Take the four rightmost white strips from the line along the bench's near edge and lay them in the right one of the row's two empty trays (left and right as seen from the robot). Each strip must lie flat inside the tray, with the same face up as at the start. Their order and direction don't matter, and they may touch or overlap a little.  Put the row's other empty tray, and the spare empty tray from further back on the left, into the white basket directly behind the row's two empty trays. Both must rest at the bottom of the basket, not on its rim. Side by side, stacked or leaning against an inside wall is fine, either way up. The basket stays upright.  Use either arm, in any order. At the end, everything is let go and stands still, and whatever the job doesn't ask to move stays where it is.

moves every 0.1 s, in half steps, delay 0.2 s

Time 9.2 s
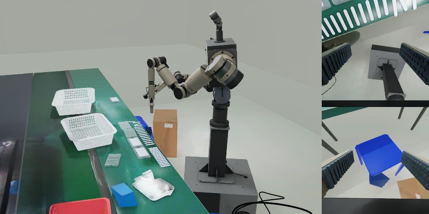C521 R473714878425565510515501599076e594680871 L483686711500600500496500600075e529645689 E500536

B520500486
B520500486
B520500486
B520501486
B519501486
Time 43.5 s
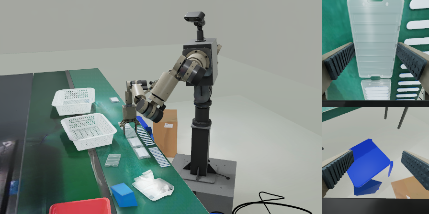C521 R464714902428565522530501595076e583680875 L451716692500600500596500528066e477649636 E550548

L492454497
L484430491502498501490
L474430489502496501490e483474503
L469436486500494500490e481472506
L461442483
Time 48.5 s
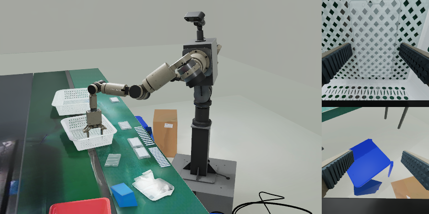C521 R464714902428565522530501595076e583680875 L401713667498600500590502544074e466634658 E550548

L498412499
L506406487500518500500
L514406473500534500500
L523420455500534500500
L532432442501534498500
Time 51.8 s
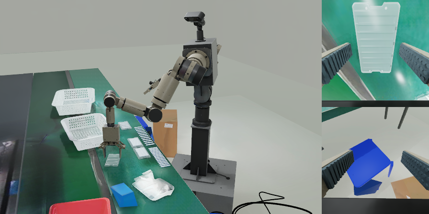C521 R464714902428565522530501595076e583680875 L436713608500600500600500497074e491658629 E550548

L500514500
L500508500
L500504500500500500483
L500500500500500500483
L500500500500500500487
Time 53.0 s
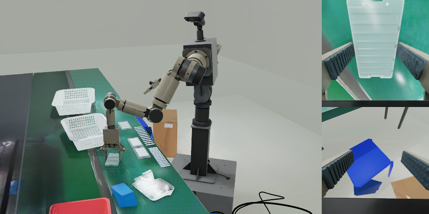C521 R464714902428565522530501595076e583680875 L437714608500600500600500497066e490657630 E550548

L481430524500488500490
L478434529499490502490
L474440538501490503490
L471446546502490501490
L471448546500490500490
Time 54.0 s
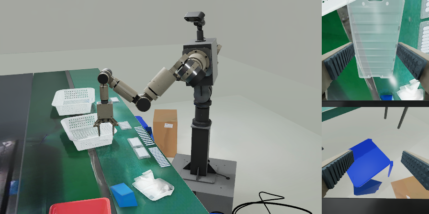C521 R465714902428565522530501595076e583680875 L427687624499600500599501514066e476645639 E550548

hold
L492500504e497496501
L476498520502500501490e493490500
L460496538501502503490e487482501
L446496555499504504490e483476503
L440498570e479470503
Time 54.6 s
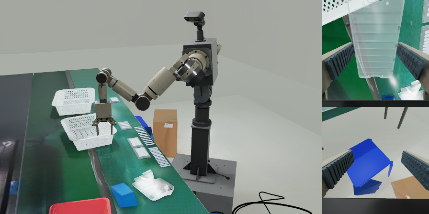C521 R465714902428565522530501595076e584680875 L422687629498600500599502513066e474643639 E550548

L441502579501498503490e477464506
L447506585501494503490e477462506
L457512587503492499490e476456507
L469514578502488497490e477454509
L478518567499482497490e479454510
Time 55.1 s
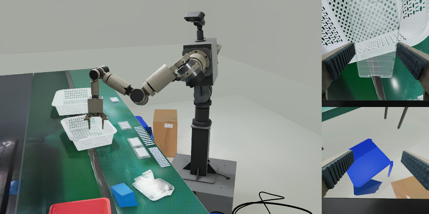C521 R465714902428565522530501595076e583680875 L406688652496600502599504517066e468633640 E550548

L486520553499478497490e483460508
L490520539499476497490e484460509
L492518526497476498490e487464508
L493514514497480498490e490470510
L493508507498484499490e494480505
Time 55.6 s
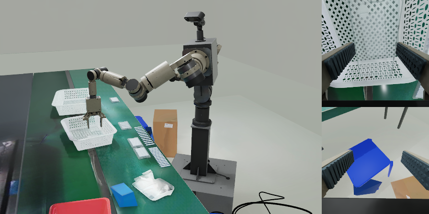C521 R465714902428565522530501595076e584680875 L402694666498600501593501537066e463623643 E550548

L496504502499490502490e497490501
Le501498496
hold
hold
hold
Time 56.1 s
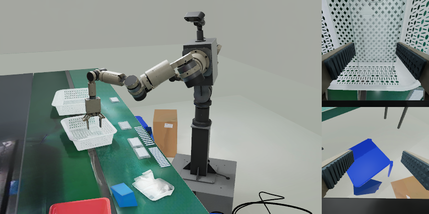C521 R465714902428565522530501595076e584680875 L401695667498600500590502544066e462619644 E550548

hold
L500512500
L500524500
L500526500
L500526500
L500520500
L501520498
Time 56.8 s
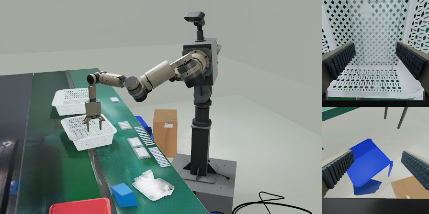C521 R465714902428565522530501595076e584680875 L401701667498600500589502545066e462621645 E550548

L501526498
L500528500e503520514
L500526500e503520517
L502520501
L502516501
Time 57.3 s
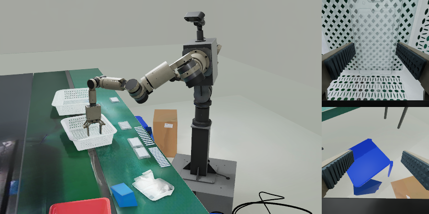C521 R465714902428565522530501595076e584680875 L401708667498600500589502545066e463625646 E550548

L500518500
L500514500
L500508500
L500504500500502500514
L500500500500500500510
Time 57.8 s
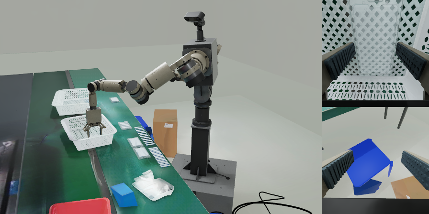C521 R465714902428565522530501595076e584680875 L401712667498600500589502545066e463627647 E550548

L500500500500500500508
hold
hold
hold
hold
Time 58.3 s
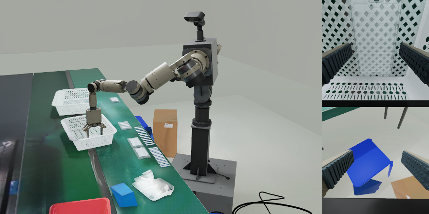C521 R465714902428565522530501595076e584680875 L401712667498600500590502544074e463626647 E550548

L500490500
L500480500
L500444500
L500412500
L513406499
L528406498e505490467
L547420495e513508460
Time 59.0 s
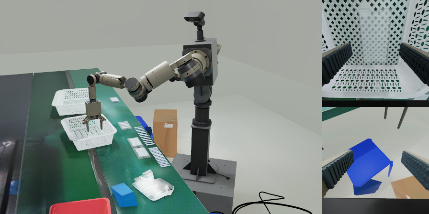C521 R465714902428565522531501595076e584680875 L403695667498600500590501544074e463623643 E550548

L564432498
L538464494
L505496496
hold
hold
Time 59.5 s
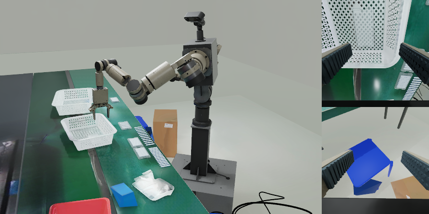C521 R465714902428565522530501595076e583680875 L413681666498600500590502544074e466623635 E550548

hold
hold
hold
hold
hold
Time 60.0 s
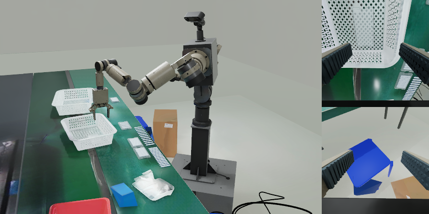C521 R464714902428565522530501595076e583680875 L413681666498600500590502544074e466623635 E550548

hold
hold
hold
hold
hold
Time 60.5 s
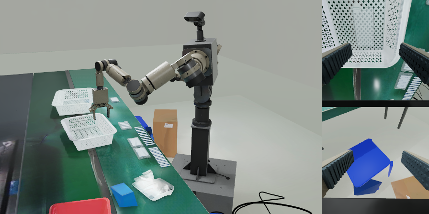C521 R464714902428565522530501595076e583680875 L413681666498600500590502544074e466623635 E550548

hold
hold
hold
hold
hold
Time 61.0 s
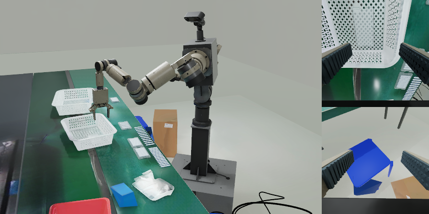C521 R464714902428565522530501595076e583680875 L413681666498600500590502544074e466623635 E550548

done
